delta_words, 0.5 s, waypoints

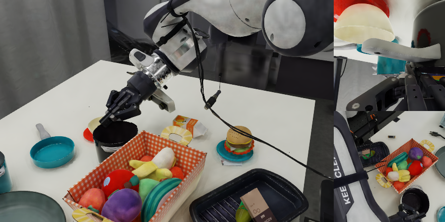R -163 465 720, -69 50 -53, 61 -1 -79, 5. Camera 556, 0 52 86, 100 0 0

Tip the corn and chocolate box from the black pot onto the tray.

R left 1 up 2 near 2 close 5
